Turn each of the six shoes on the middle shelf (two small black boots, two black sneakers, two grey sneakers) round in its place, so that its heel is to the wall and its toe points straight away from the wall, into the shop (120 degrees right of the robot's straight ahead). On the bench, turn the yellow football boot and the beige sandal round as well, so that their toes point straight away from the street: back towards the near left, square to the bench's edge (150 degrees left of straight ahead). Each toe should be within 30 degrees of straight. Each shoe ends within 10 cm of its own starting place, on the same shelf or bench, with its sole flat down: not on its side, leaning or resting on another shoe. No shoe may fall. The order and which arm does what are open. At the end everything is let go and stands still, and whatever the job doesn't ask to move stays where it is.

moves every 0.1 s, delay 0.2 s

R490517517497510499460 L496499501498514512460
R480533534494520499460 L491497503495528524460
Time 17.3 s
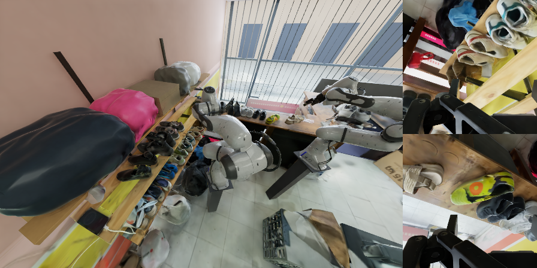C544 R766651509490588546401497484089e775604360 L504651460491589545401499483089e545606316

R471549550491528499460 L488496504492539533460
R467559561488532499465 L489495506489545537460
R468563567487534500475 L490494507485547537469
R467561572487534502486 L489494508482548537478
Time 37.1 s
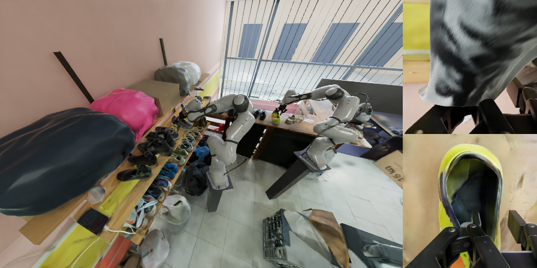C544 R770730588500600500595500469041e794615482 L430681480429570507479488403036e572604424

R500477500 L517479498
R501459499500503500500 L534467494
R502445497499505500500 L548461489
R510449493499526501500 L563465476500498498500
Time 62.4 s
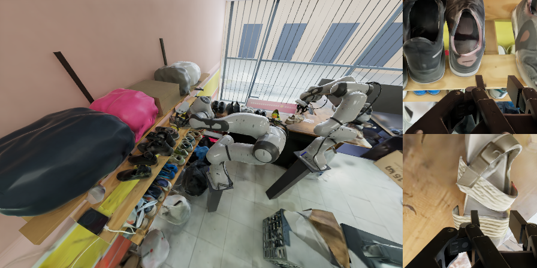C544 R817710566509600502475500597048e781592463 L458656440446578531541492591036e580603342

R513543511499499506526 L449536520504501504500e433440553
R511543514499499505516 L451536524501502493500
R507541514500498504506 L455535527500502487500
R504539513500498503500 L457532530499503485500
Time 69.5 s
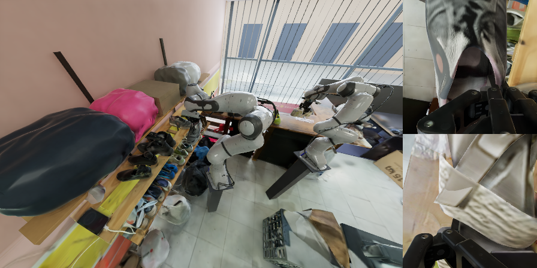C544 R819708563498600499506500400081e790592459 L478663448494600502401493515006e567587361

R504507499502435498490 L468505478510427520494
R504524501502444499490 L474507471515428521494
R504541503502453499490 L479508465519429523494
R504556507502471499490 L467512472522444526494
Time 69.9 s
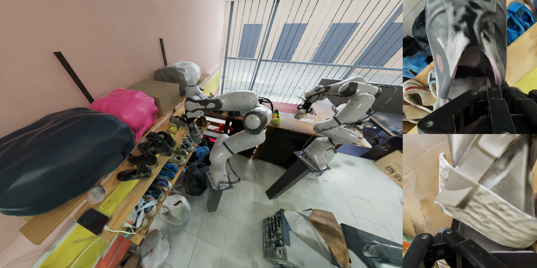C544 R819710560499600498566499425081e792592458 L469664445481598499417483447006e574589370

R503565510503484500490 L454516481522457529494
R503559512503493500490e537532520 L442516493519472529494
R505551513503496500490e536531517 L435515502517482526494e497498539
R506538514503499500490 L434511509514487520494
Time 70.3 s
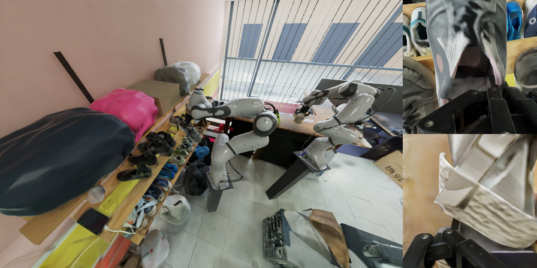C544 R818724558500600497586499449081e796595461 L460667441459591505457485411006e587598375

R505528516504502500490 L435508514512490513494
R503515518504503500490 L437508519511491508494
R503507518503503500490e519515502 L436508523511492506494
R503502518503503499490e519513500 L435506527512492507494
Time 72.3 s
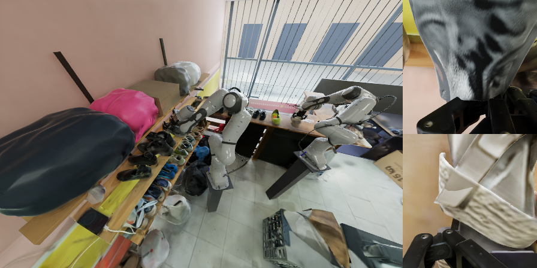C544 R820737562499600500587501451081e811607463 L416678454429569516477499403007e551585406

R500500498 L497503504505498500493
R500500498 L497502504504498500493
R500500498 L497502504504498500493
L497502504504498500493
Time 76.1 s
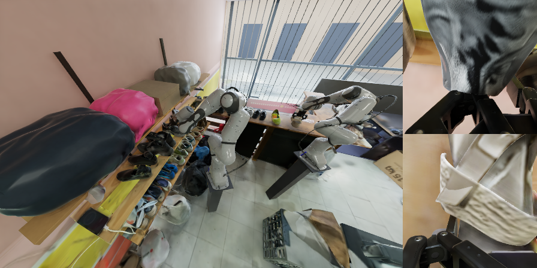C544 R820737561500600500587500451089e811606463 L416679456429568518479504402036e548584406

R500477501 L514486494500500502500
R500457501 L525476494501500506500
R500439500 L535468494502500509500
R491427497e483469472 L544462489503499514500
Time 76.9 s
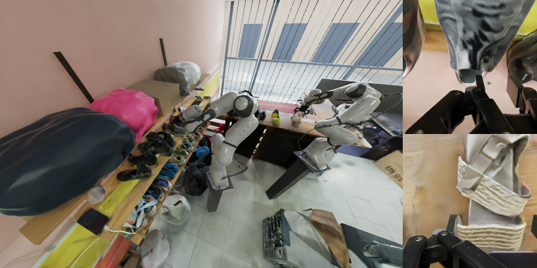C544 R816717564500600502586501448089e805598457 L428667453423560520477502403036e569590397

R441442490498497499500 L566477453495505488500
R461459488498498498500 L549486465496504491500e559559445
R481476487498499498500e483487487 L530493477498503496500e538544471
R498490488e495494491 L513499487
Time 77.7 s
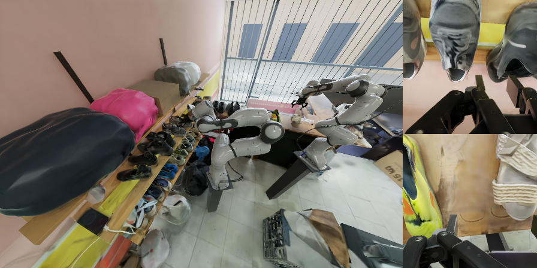C544 R796695563501600501587500451089e791587450 L450656438429568520473500404036e599612372

R499498499 L499504501
R498498500 L499502502
L499501502
L499500502
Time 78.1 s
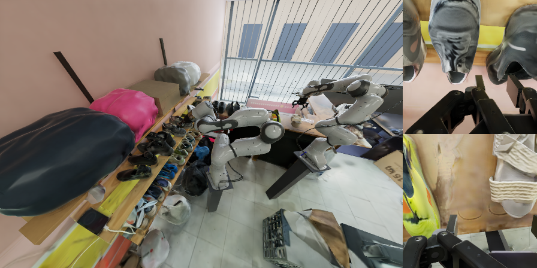C544 R796694562500600500587500450089e792587449 L450658437430568520473500404036e599612372

L499499502
L499499502
L499498502
L499498502
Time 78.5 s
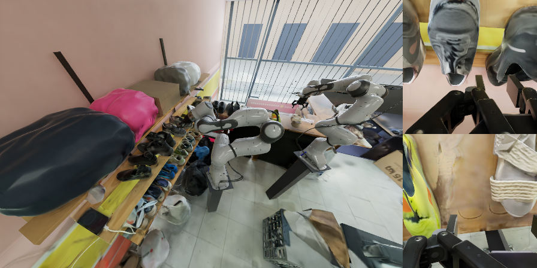C544 R796694562500600500587500450089e792587449 L450658437430569520473500404036e599612373

L499498502
L499498501
R501499502
hold
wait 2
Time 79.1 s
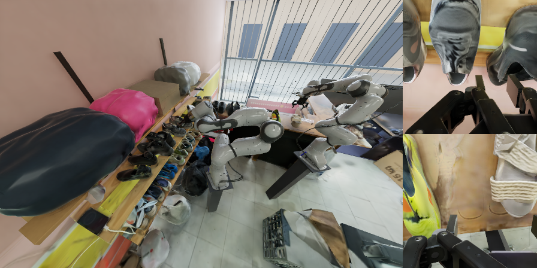C544 R796694562500600500587500451089e792587449 L450658438430569520473500404036e599611373

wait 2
L500499498e500500497
L503496495499501498500e498499488
L505493488499502495500e495497474
L509491479498503492500e491497459
L513493473498504488500e488498445
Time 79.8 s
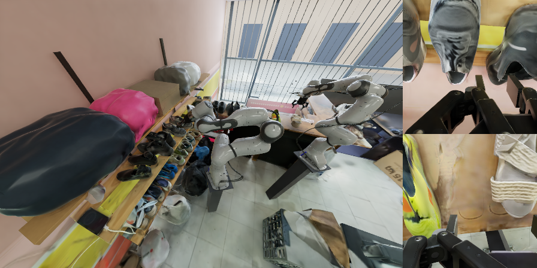C544 R796694562499600500587501451089e792587449 L449657437430569520473500404036e598611372

L515497468498504487500e485501437
L515501466497503488500e484504437
L514504468497502489500e486508443
L513505476498500492500e490509456
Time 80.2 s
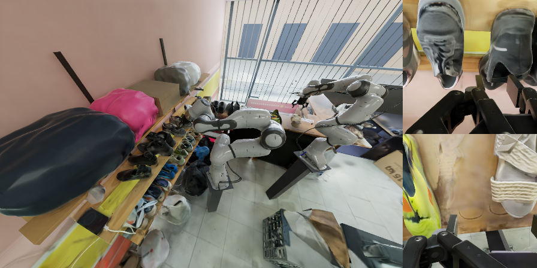C544 R796694562499600500587501451089e792587449 L450655428438575520469499405036e595609361

L511504486499499495500e495509470
L510502493499499497500
L509501496
L508501497
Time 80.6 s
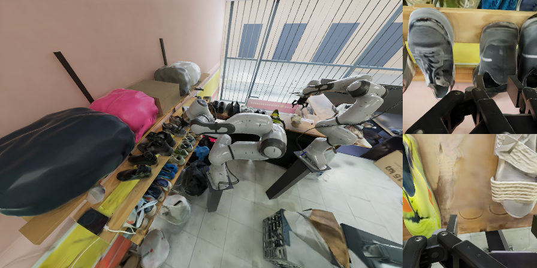C544 R796694562500600500587500451089e792587449 L451656422444580520466500406036e591609351

L508501498
L508501498
L507500499
L505499500
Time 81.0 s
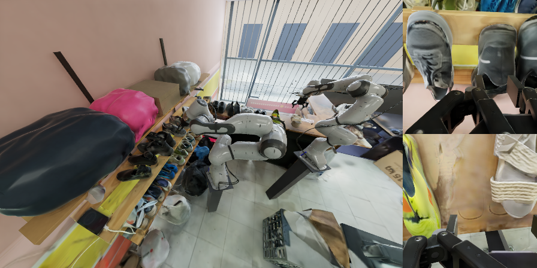C544 R796694562500600500587500451089e792587449 L452656421444581519467499406036e591609350

L503500500
hold
hold
hold
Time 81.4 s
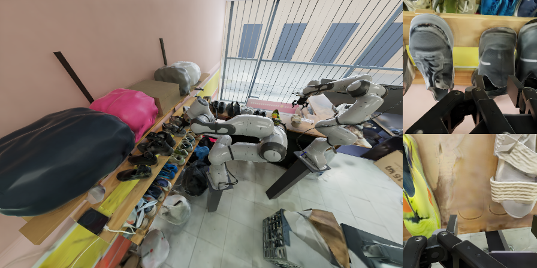C544 R796694562500600500587500451089e792587449 L453656421445581519467500406036e591611347

hold
hold
hold
hold
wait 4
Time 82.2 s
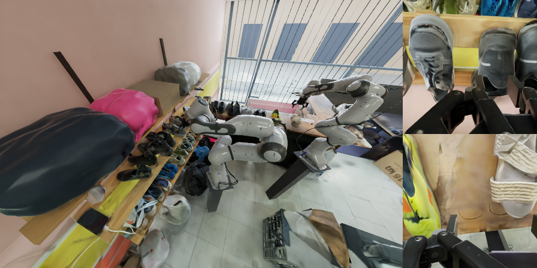C544 R796694562500600500587500451089e792587449 L453656421445581519467500405036e591610347

hold
L481503507502500505506
L463507513503500508506
L447513518504500513500
L438518520505499515500
L435520522505499517500
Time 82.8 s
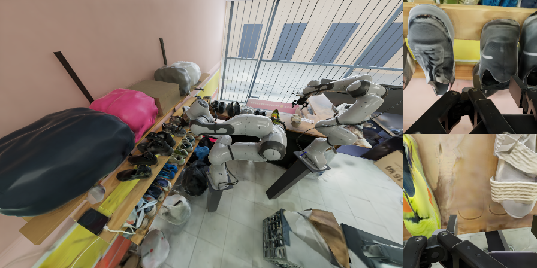C544 R796694562500600500587500451089e792587449 L449656423440577522467500406042e589607350

L435521523506499518500
L439523523503499509500
L442526522500500500500
L449529521498500492500
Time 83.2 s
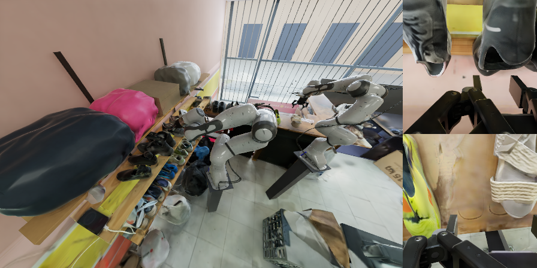C544 R796694562500600500587500451089e792587449 L432659428426563525467499406042e576592365

L455528521498500489500
L463530518498500490500
L471532514498500490500
L476530510497500492500
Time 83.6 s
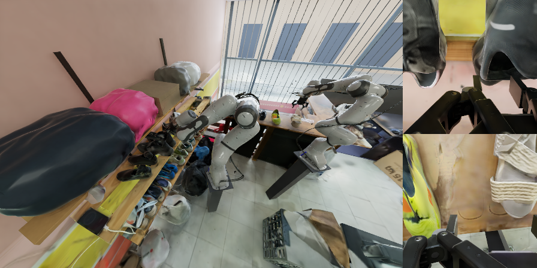C544 R796694562500600500587500451089e792587449 L420669432430567524467499406042e557581377

L480527508498500493500
L484517505498500496500
L488508504
L491501503
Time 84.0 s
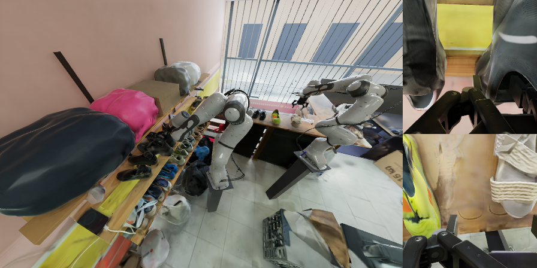C544 R796694562500600500587500451089e792587449 L415678435436573523467500406042e544578381

L493498502
L494497501
L495497501
L495497500
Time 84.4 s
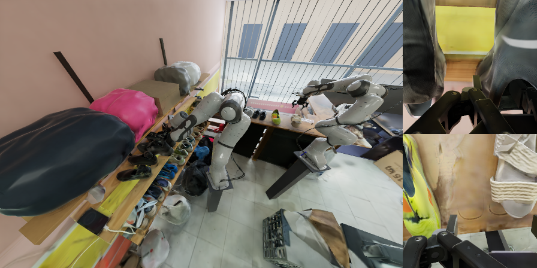C544 R796694562500600500587500451089e792587449 L414680435437574523466500406042e540578383

L497499501
L498500500
hold
hold
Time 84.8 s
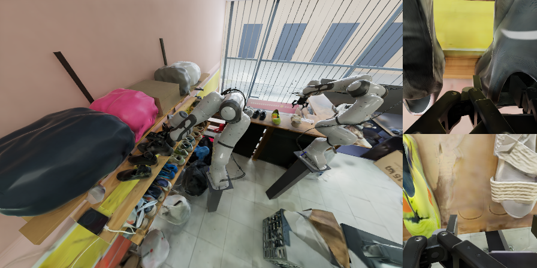C544 R796694562500600500587500451089e792587449 L413679435436574522467500406042e540578383

hold
hold
hold
L501500500500500500460
L501500500500500500460
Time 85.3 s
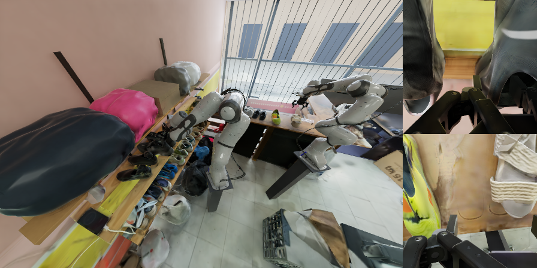C544 R796694562500600500587500451089e792587449 L412679435436574522467500406042e539578383

L501500500500500500461
L501500501500500500470
L502500503500500500478
L502500503500500500480
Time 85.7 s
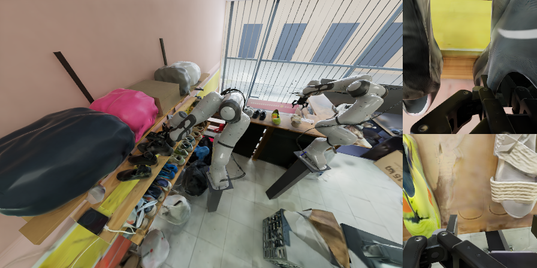C544 R796694562500600500587500451089e792587449 L412679435436574522467500405021e539578383

L502500503500500500480
L502500503500501500480
L502500503
L502500503
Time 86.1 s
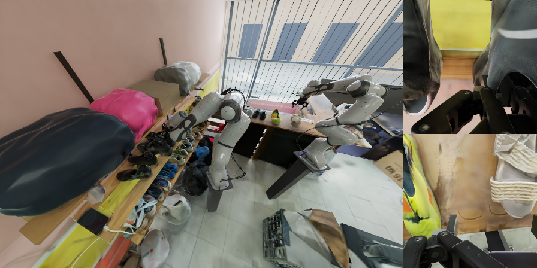C544 R796694562500600500587500451089e792587449 L412679435436574522468500405020e539578383

L502500502
L502500502
L502500502
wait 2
L500500498
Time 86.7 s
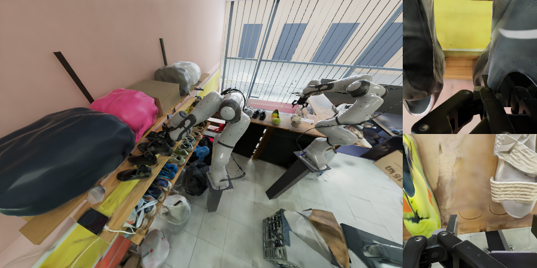C544 R796694562500600500587500451089e792587449 L413679436436574522467500406020e540578383

L500500498
L499500497
L499500497
L499500497
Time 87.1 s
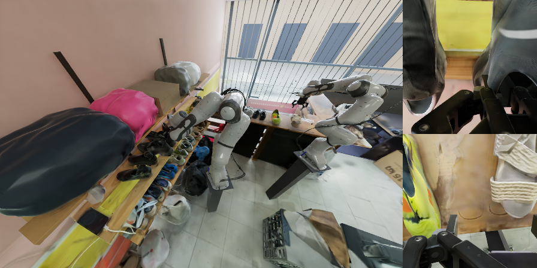C544 R796694562500600500587500451089e792587449 L413679436437574523466500406020e540578383

L499500497
L499500497
L499500497
L499500497
L499500497
L513495493499499497490
L528490489498499494490
L547489485495498488490
L563489483493497484490
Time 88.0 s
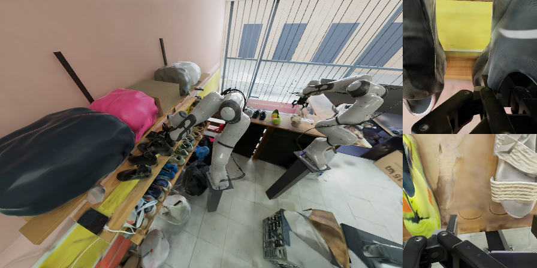C544 R796694562500600500587500451089e792587449 L413679436438575522467501406020e541578381

L576490481492497479490
L582490481492497477490
L584491480493497476490
L584492480494497475490
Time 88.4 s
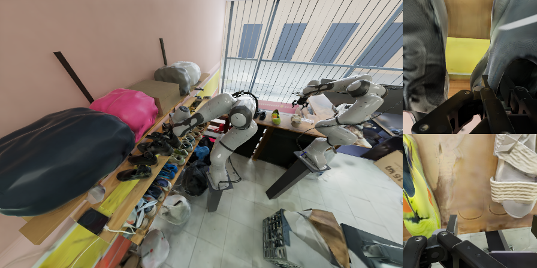C544 R796694562500600500587500451089e792587449 L428679432452586514471500404019e553581372

L584495479495497476490
L584497477495498477490
L584489476496498480490
L584479474497498483490
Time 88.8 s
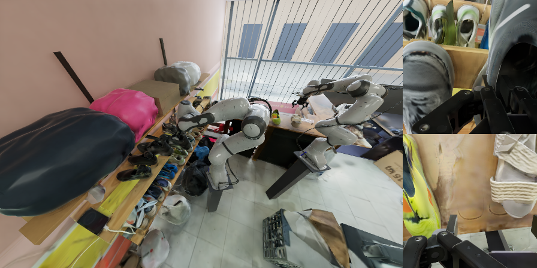C544 R796694562500600500587500451089e792587449 L452678425475597506475499403019e568587361

L578458477499492487490
L571440480501485492490
L542436494503467497490
L515438506504451502490
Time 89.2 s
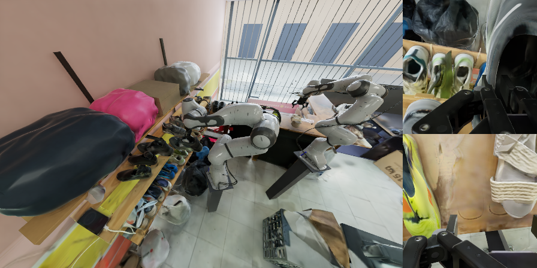C544 R796694562500600500587500451089e792587449 L475675417496600499479498402019e579596354

L492451512504439504490
L479463513504434505490
L473474510506432506490
L471481508508432508490
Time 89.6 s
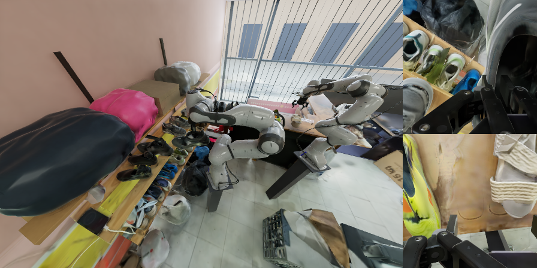C544 R796694562500600500587500451089e792587449 L482660416495600502525504403019e589604355

L469485505513433512490
L469487503515434517490
L472489497519436520490
L476493492522436522490
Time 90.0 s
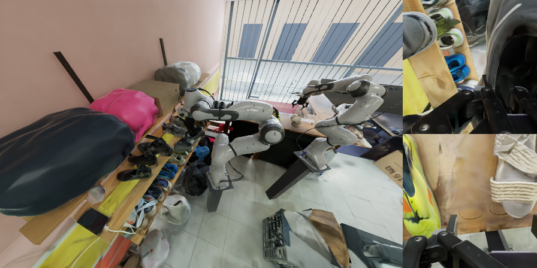C544 R796694562500600500587500451089e792587449 L475657417488599505580513442019e594606370

L480495486523436518490
L482497481524435514490
L484498477522434506490
L485498476521434499490
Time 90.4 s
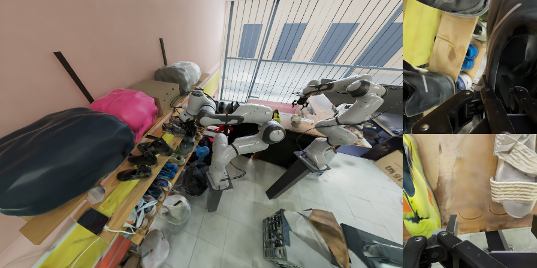C544 R796694562500600500587500451089e792587449 L469657416470595511595529505019e603618382

L488499477520434494490
L493501479521434491490
L480504490522440497490
L465507500522446505490
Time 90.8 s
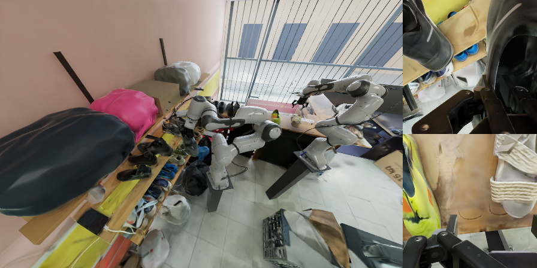C544 R796694562500600500587500451089e792587449 L466660408466593511571518568019e605627396

L450508511518464515490
L440509516513479523490e492522534
L437507518509489527490e492513526
L436504517506493528490
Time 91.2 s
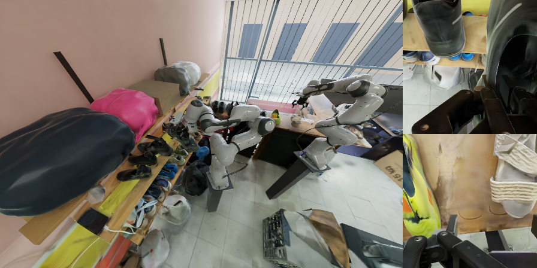C544 R796694562500600500587500451089e792587449 L457664409458590514531500595019e602630410

L436501514502496522490
L437500514500498514490
L437501516499499506490
L435502520498499500490
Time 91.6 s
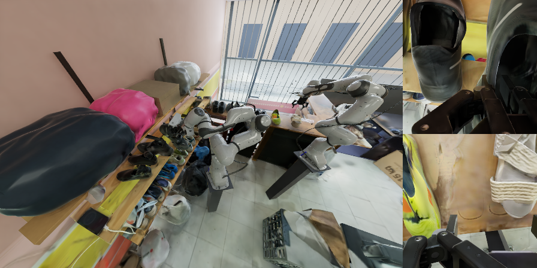C544 R796694562500600500587500451089e792587449 L441666415437576517524498597019e599630415

L433502523499500502490
L433501526501500505490
L438501526502501508490
L445502524502500510490
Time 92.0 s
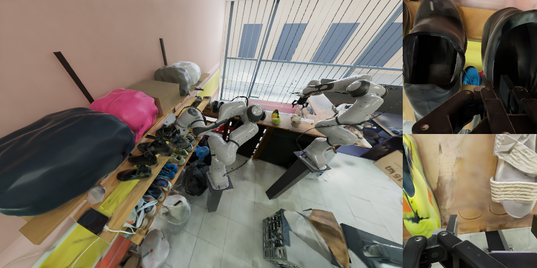C544 R796694562500600500587500451089e792587449 L427668419435574516523500597019e586619424

L459505520502500508490
L471508517501500506490
L481511513500500503490
L486512512
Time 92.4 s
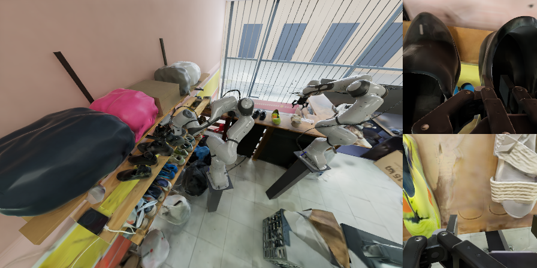C544 R796694562500600500587500451089e792587449 L415671425431570518524499597018e574611429

L489509510
L491507508
L492505507
L493505507
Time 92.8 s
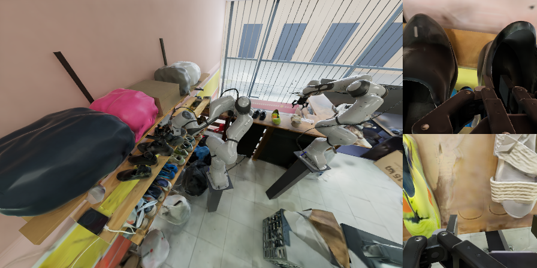C544 R796694562500600500587500451089e792587449 L413673426430569517523499597018e571610430

L493504507
L493504507
L494504506
L496504505
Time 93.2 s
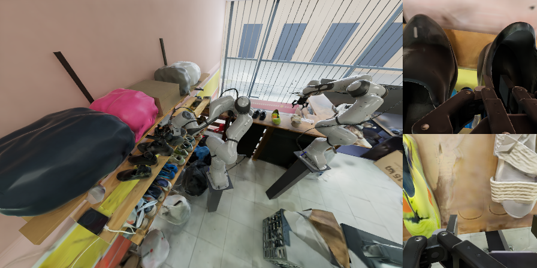C544 R796694562500600500587500451089e792587449 L413673427429569517523500597018e570610430

L497504504
L498504503
L499504503
L500504502
